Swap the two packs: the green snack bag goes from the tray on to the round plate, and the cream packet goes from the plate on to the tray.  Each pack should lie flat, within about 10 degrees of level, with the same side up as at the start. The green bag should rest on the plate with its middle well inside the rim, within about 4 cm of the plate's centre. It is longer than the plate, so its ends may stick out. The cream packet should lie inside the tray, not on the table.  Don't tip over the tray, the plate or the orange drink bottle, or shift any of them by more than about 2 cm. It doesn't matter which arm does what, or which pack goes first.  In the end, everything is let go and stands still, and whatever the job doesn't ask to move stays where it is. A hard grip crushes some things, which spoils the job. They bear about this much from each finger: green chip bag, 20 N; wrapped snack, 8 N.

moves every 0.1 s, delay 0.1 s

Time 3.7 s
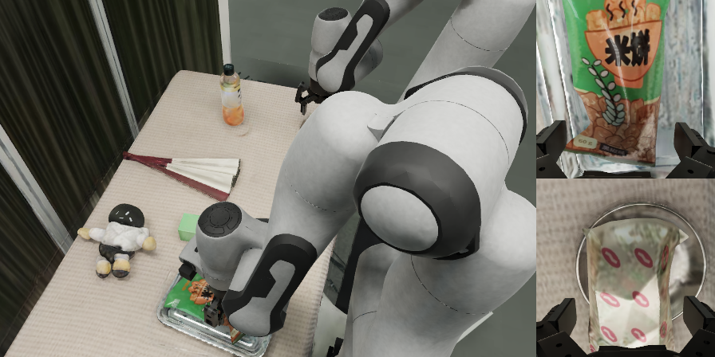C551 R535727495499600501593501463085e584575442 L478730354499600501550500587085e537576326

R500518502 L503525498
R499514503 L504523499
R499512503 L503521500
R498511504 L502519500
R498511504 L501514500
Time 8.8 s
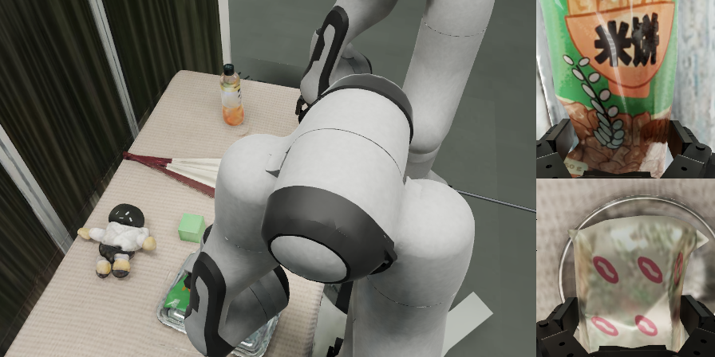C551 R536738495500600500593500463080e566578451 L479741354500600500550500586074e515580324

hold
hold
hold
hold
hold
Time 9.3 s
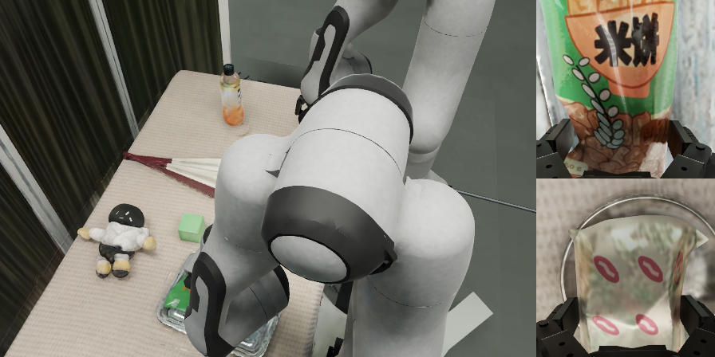C551 R536738495500600500593500463080e566578451 L479741354500600500550500586074e515580324

hold
hold
hold
R500500500500500500505
R500500500500500500505
hold
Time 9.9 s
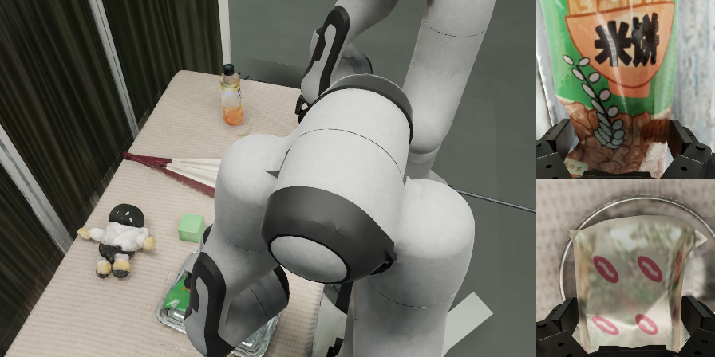C551 R536738495500600500592500462082e567578451 L479741354500600501550500586074e515580324

hold
hold
hold
hold
hold
hold
R500501500
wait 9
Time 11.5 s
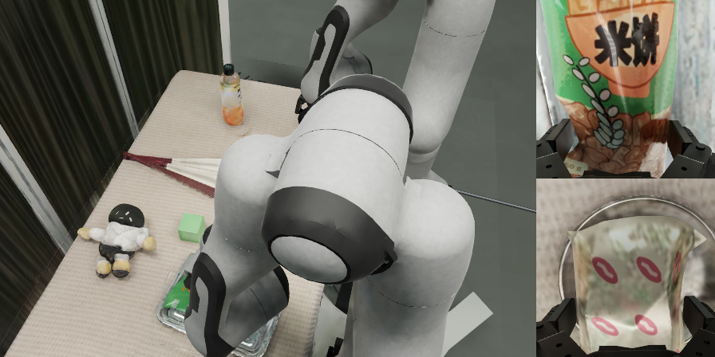C551 R536738495500600500592500461085e567578451 L479741354500600501550500587074e515580324

hold
hold
hold
hold
hold
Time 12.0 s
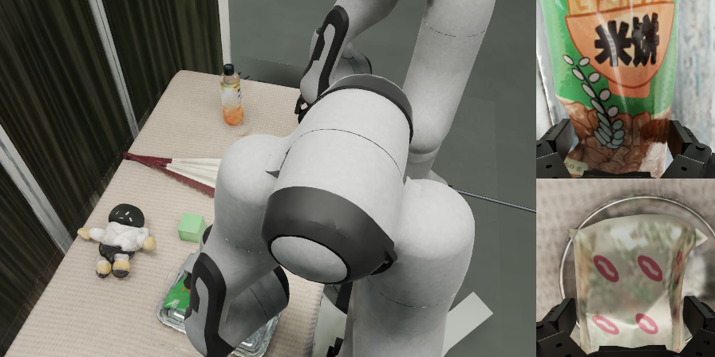C551 R536738495500600500592500462085e566578451 L479741354500600501550500586074e515580324

R500502501
hold
hold
R500501502
R500500503
R500500503
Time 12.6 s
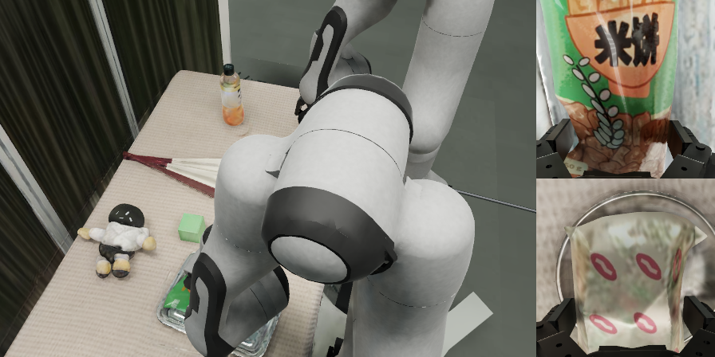C551 R536738494501600499593499462085e566578451 L479741354500600501550500586074e515580324

R500500503
R500500503
R500500502
hold
hold
hold
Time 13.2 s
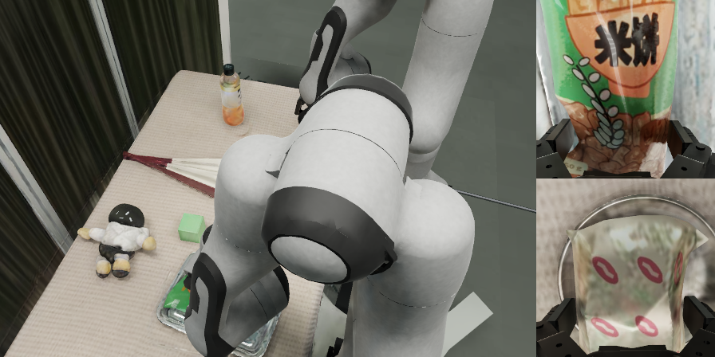C551 R536738495500600500593500462085e565579451 L479741354500600501550500586074e515580324

hold
hold
hold
R500499500
hold
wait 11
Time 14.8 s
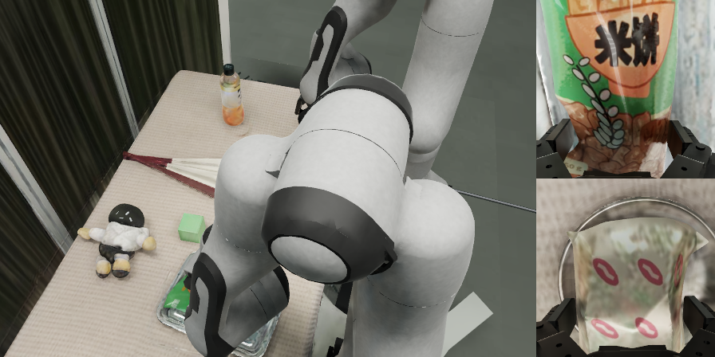C551 R536738495500600500593500463085e566579451 L479741354500600501550500586074e515580324

R499499499
R499499499
R499499499
R499499499
hold
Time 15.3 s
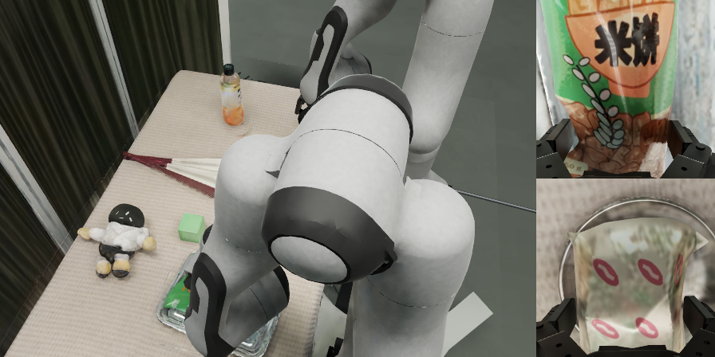C551 R536738495500600500593500462085e566579451 L479741354500600501550500586074e515580324

hold
hold
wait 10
R500500500500500500495
R500500500500500500495
hold
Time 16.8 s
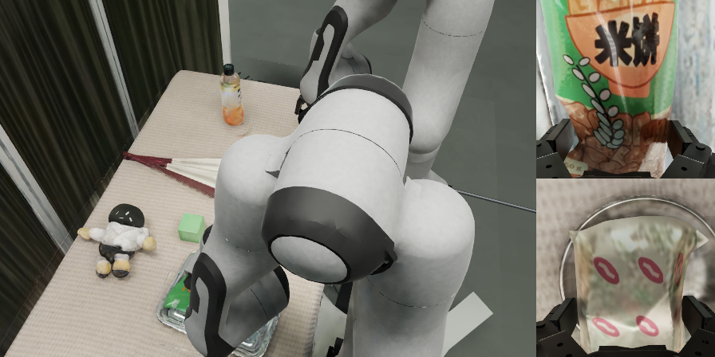C551 R536738495500600500593500462081e566578451 L479741354500600500550500586074e515580324

hold
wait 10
R500501500500500500505
R500501500500500500505
hold
R500500500
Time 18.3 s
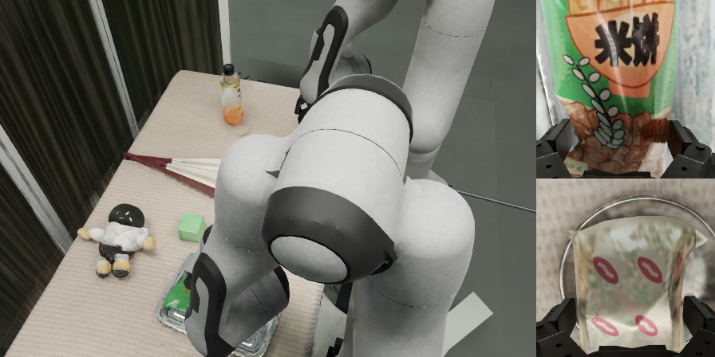C551 R536738495500600500592500462085e566578451 L479741354500600500550500586074e515580324

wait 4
R500500500500500500495
R500500500500500500495
hold
hold
hold
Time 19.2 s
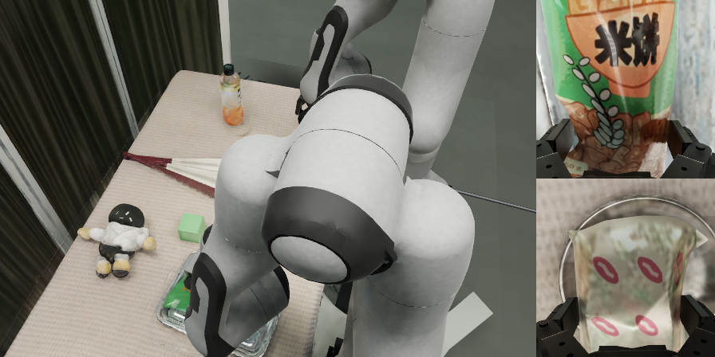C551 R536738495500600500592500462080e567578451 L479741354500600500550500586074e516580324

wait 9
R500495500 L500495501
R500490500 L500490501
R500480500 L498479501
R499471500 L494470500
R499460500 L488458501499502502500e581487511
R500452501500502503500 L483447504499503504500e592489505
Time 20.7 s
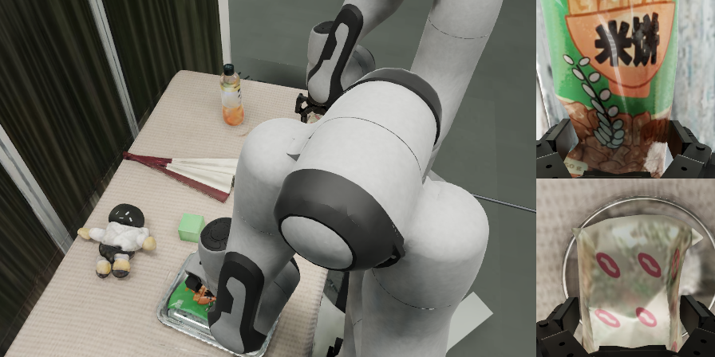C551 R536734495502600499593498463080e573577449 L481739354504600501548497588074e522578326

R501455502501502503500 L480447507500503506500
R500460501501501503500 L479452509500503506500
R501473499 L482466507500502505500
R501484497 L485478505501501504500
R503493497 L487486505501501503500
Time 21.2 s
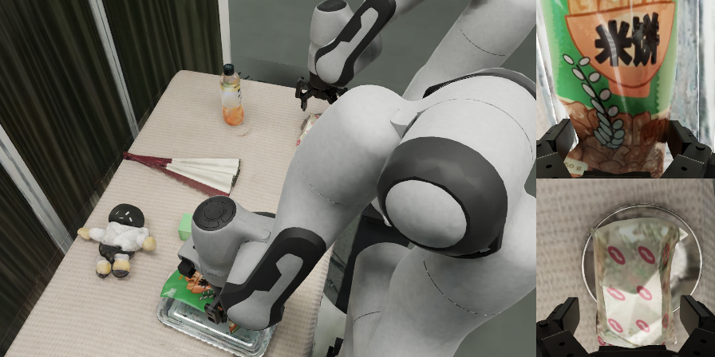C551 R535722496500600499593500462080e590576440 L479726354503600499550499587074e544576326

R503497498 L489491505
R504498500 L490492505
R503497501 L490492506
R503497501 L490492505
R501497500 L492493504
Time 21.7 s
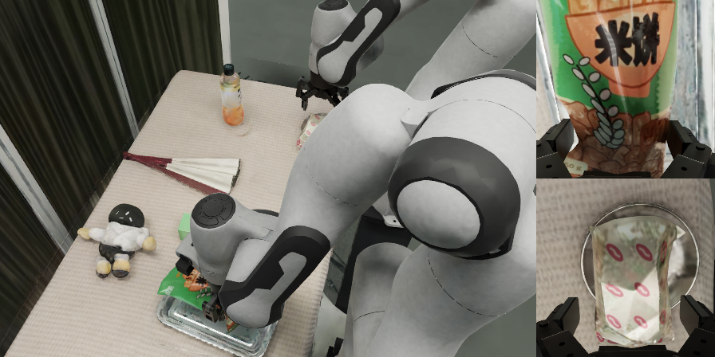C551 R535721495500600499593500462080e592576438 L478725355501600500550500586074e546576326

L495496502
L498498500
hold
hold
hold
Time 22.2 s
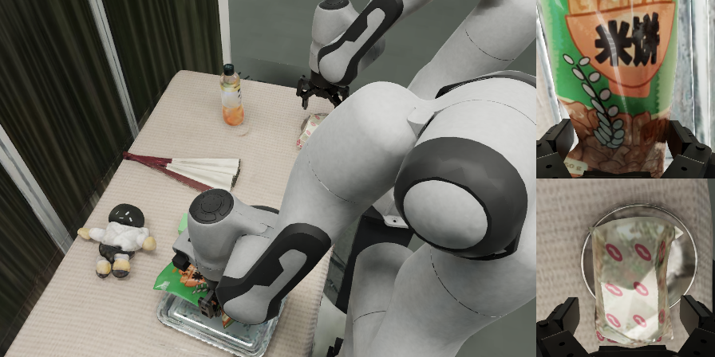C551 R536720495500600500593500462080e593576437 L476723356500600500551500586074e547576326

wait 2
R501509500500500499505
R501517501500500499505
R501524501
R500530503
R499532504
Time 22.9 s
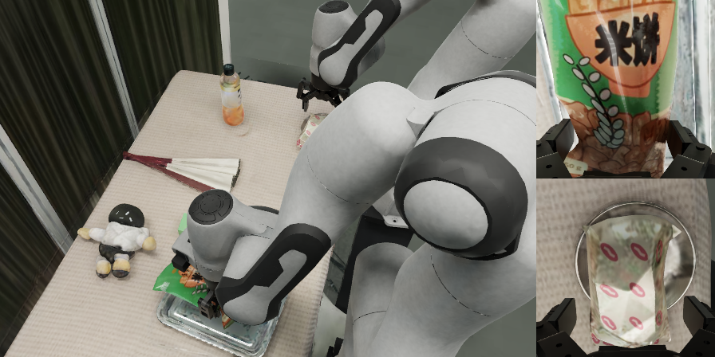C551 R536723494501600499593499462085e590576439 L476723355500600500551500586074e547576326

R499533504
R498528505
R499524506
R499519508
R499516509502498501500
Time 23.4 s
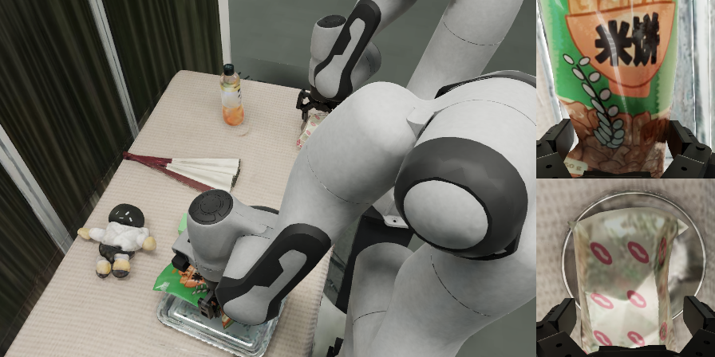C551 R537731493501600498592498461085e579576446 L476723355500600500551500586074e547576326

R499515510502497501500
R499515511502497501500
R500515511502498501500
R500515511502498500500
R500512512503498500500
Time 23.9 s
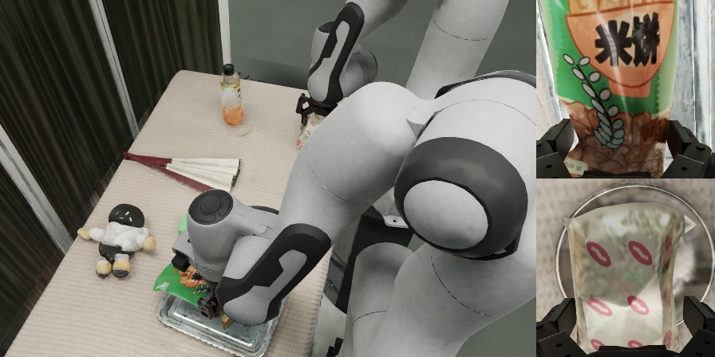C551 R536735492500600497592499460085e573577449 L476723355500600500551500586074e547576326

R499509512503497499500
R499507511503497499500
R500506511503497499500
R500505511503498499500
R499505511503498500500
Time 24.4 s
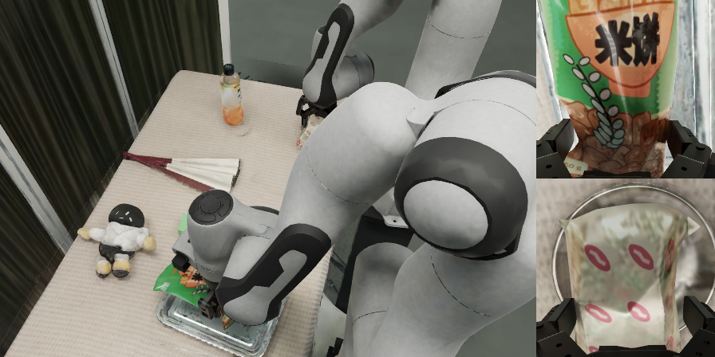C551 R536737493500600498592499461085e569578450 L476723355500600500551500586074e547576326

R500505509502498500500
R500504507
R500502504
hold
hold
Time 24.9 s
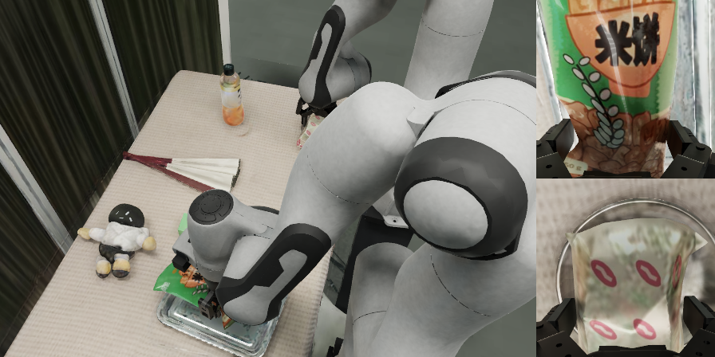C551 R537738495500600500593500463085e565579451 L476723355500600500551500586074e547576326

R499499498
R499498498
R499498498
hold
hold
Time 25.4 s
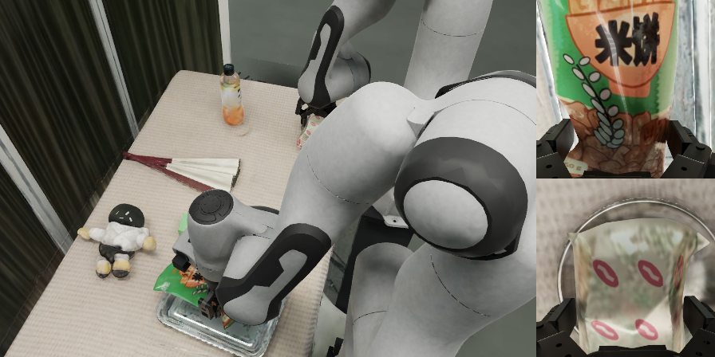C551 R536738495500600500593500463085e565579451 L476723355500600500551500586074e547576326

hold
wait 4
R501500498
R502500498
R502501498
hold
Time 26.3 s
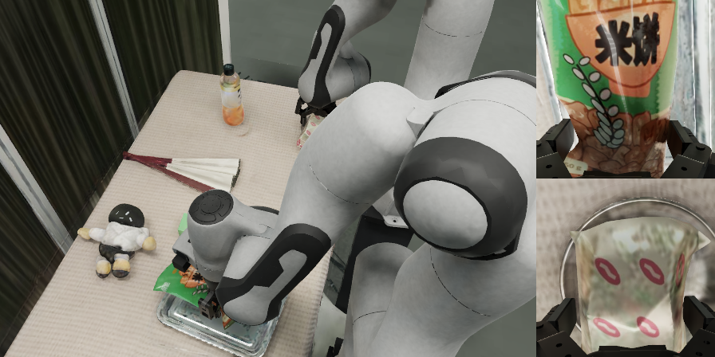C551 R536738495500600500593500463085e566578451 L476723355501600500551500586074e547576326

hold
hold
hold
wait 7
R500500501500500500495
R500500501501500499495
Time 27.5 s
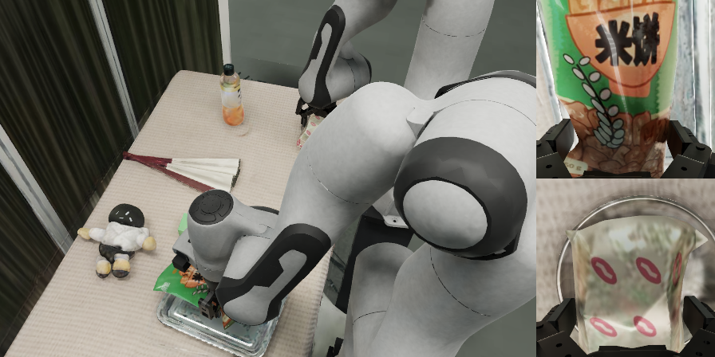C551 R536738495500600500593500463084e566578451 L476723355501600500551500586074e547576326

hold
hold
hold
hold
hold
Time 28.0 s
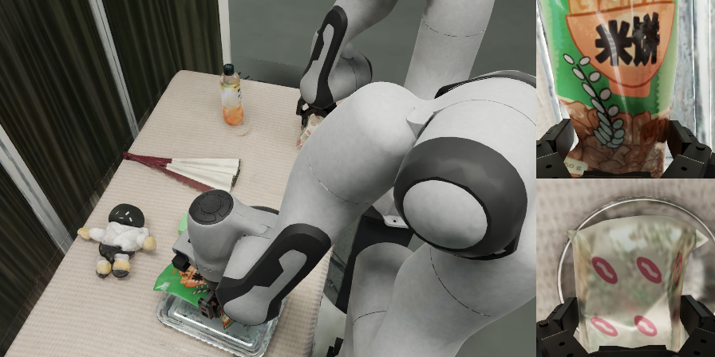C551 R536738495500600500593500463080e566578451 L476723355500600500551500586074e547576326

hold
hold
hold
hold
hold
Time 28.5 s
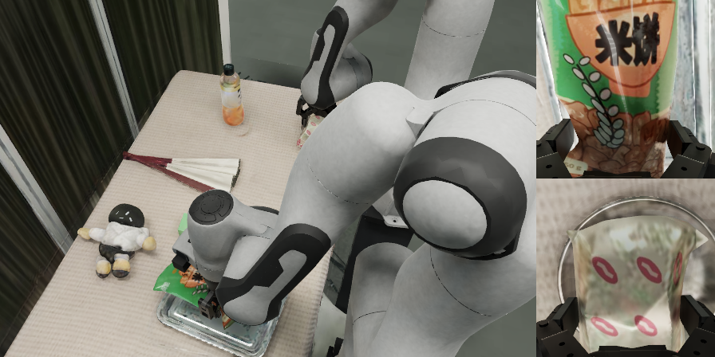C551 R536738495501600500593500463080e566578451 L476723355500600500551500586074e547576326

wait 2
R500500500
R500498500
R500496500
R500494500
R500490499
R500488498
R500486497
